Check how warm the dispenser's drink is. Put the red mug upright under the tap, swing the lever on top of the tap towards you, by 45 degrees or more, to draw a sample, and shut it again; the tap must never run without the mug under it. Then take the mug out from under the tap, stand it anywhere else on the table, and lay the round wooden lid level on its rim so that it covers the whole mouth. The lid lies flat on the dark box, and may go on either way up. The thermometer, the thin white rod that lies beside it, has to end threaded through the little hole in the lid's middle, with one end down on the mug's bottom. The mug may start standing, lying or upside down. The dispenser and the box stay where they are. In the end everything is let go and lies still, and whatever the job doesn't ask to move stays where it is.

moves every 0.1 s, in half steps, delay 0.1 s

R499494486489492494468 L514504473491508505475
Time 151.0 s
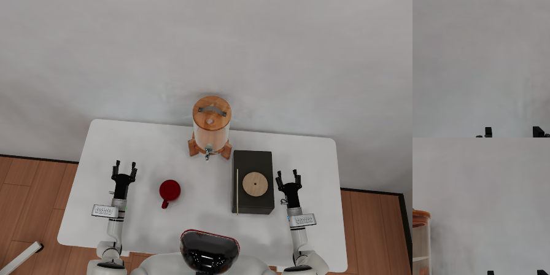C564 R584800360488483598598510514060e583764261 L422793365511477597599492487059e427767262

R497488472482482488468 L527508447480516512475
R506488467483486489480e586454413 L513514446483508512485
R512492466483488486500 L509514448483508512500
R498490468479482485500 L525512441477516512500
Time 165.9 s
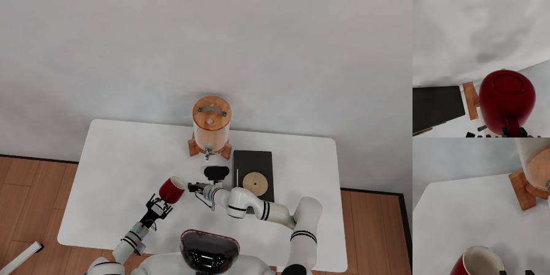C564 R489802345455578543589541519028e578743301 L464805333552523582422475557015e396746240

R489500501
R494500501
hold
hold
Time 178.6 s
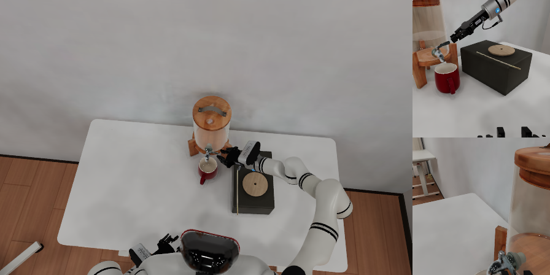C564 R516796376428555543551500586023e593714306 L479803292562551559569500428027e402727210

R503500503e507508495
R504504501
hold
hold
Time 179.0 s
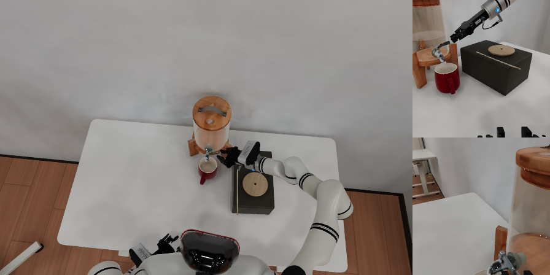C564 R516796376428555542551500586023e594715306 L479803292562551559569500428027e402727210

hold
hold
hold
hold
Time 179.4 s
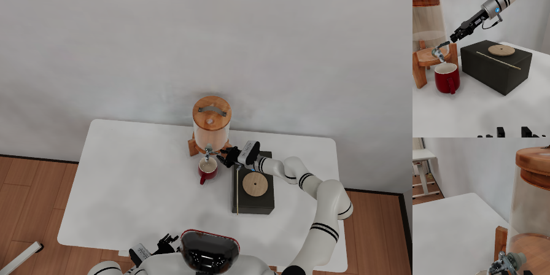C564 R516796376428555543551500586023e593715306 L479803292562551559569500428027e402727210

R489508507
R480516512
R470520512
R469520513e475536505
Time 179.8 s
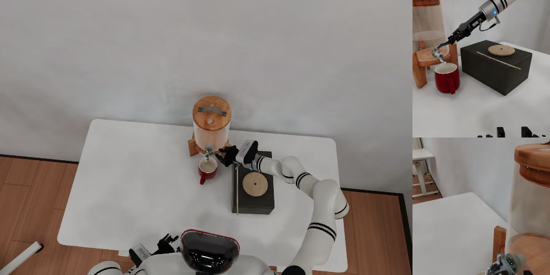C564 R514798378429555543552500586023e591717307 L479803292562551559569500428027e402727210

R478510505499498502486e487526500
R494508498500498500486
R500502497500500500491
hold
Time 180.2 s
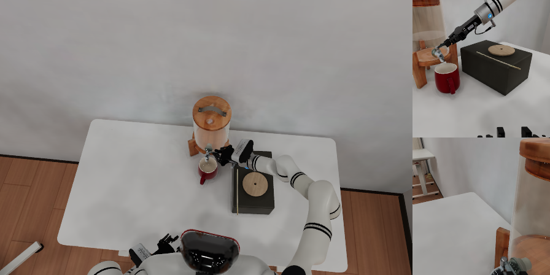C564 R511800380428555543551500586010e589721307 L479803292562551559569500428027e402727210

hold
hold
hold
R499500494500514500500
R496500489500528500500
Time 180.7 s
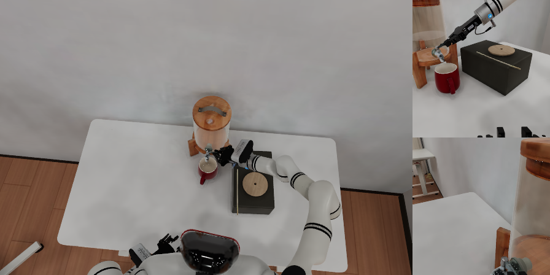C564 R511800379429555544553500585009e590722306 L479803292562551559569500428027e402727210

R495500483499534502500
R494502482499534502500
R491508480497536500500
R488510477497534500500
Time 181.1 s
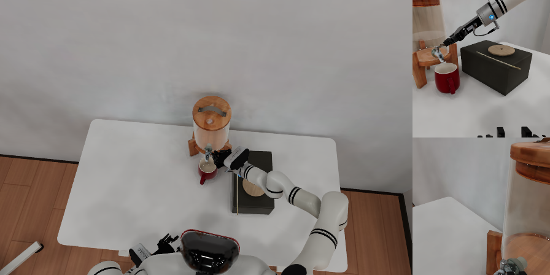C564 R510799378442554561571499570009e595730300 L479803292562551559569500428027e402727210

R484510479496532502500
R481508482497534503500
R483504486499520502500e466552478
R481502485499516502500
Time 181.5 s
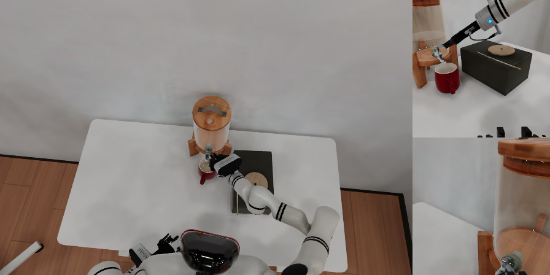C564 R508800375457554572586499552009e590745293 L479803292562551559569500428027e402727210

R486500491499522502500
R480502489499520502500
R481500492499520502500
R479500494499524502500
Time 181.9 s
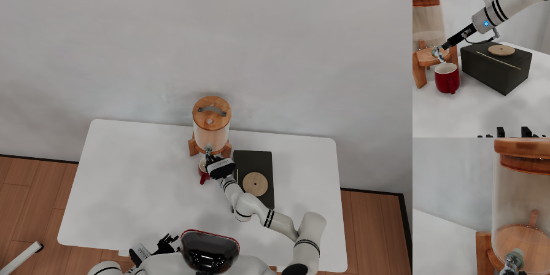C564 R507800374468555578592499538009e582752290 L479803292562551559569500428027e402727210

R479500494500520500500
R482498493500508500500
R491498498
hold
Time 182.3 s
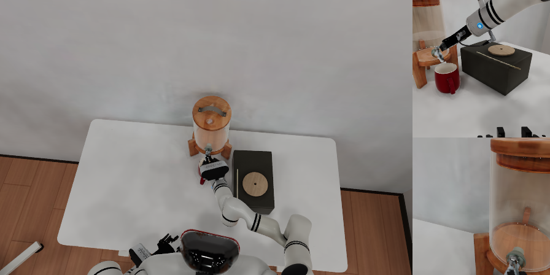C564 R504800374477555581596499528009e573756289 L479803292562551559569500428027e402727210

hold
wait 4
R504500501499484502500
R512500502499468502500
R526500506502466501500
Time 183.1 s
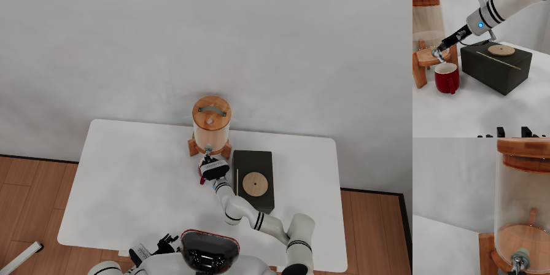C564 R503800373470555578593500536009e577754290 L479803292562551559569500428027e402727210

R531500510501466498500
R528502513501466498500
R529500518501466498500
R526498519501466498500
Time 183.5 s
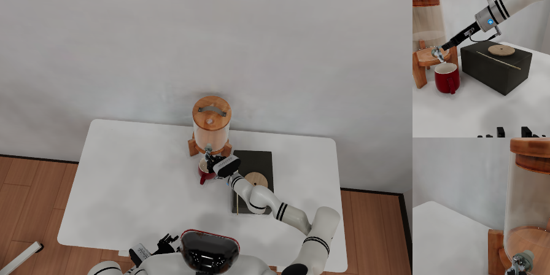C564 R506801374449555567580501560009e592742294 L479803292562551559569500428027e402727210

R525492523501466498500
R521492525503468500500
R517488527504472498500
R508490519504478498500
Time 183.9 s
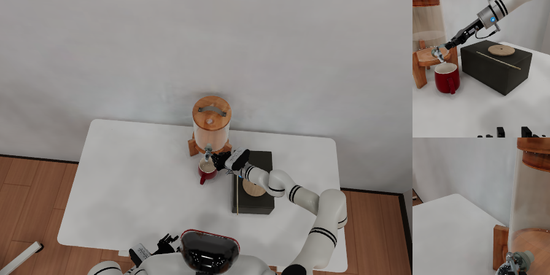C564 R510801376435555552563501577009e594725302 L479803292562551559569500428027e402727210

R505490519503484500500
R505494517500486500500
R503496515501484498500
R502498510503490500500e489510504
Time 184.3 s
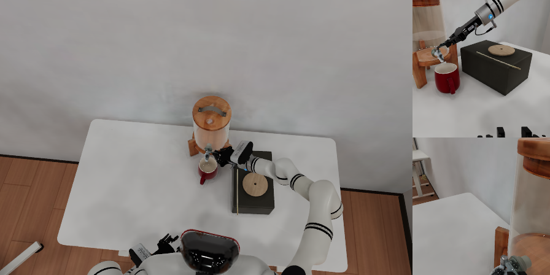C564 R511800379429555544553501585009e589720307 L479803292562551559569500428027e402727210

R502498507e501510496
R505500504
R505500504
R505500504
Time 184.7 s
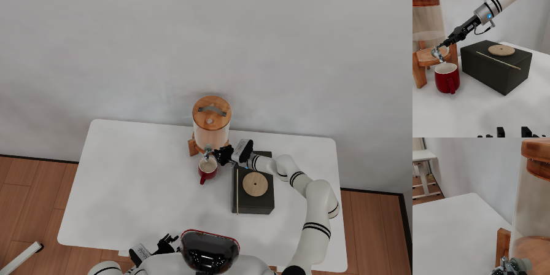C564 R510800380427554542550500587009e588721308 L479803292562551559569500428027e402727210

R505500504
R505500504
R505500504
R508496499501502498515
R515492494501502498515
R529486480497502500509
R538484469494502501500
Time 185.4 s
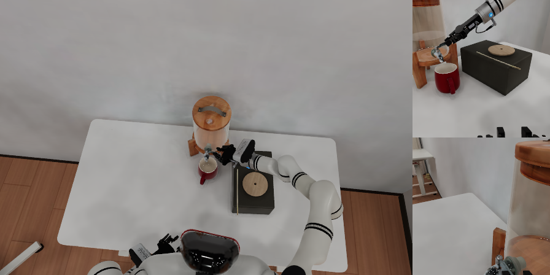C564 R513799380428555544552500586023e590720307 L479803292562551559569500428027e402727210

R535512467487512497505
R525542463481520495505e529506480
R494554457481520495500e512518489
R477554461485518493500
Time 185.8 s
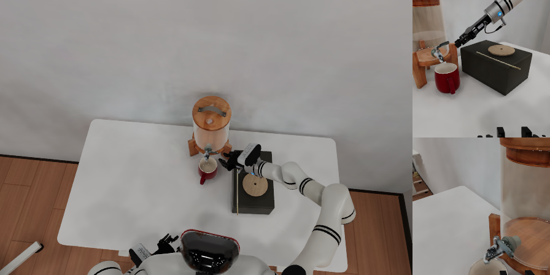C564 R519803374435560546562506579028e596718304 L479803292562551559569500428027e402727210

R448546463481516498500
R437536470486512499500
R439526474491508498500
R449522474493506499500
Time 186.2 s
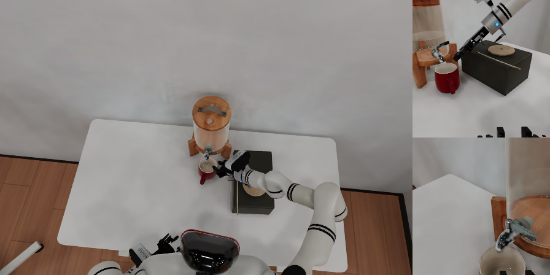C564 R512811369443567548572512569028e592721306 L479803292562551559569500428027e402727210

R457516480493504499500
R463514483494502501500
R467510486494500501500
R474508487494502501500
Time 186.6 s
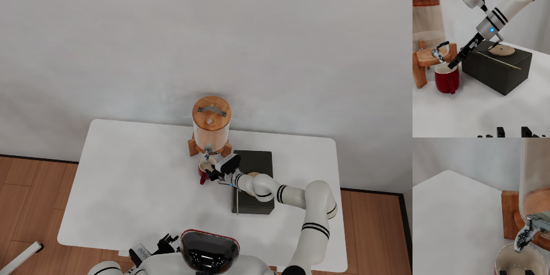C564 R505815366446570547575514565028e586723308 L479803292562551559569500428027e402727210

R479506491e490514500
R477508487e493518497
R479510485494504501500
R480508489
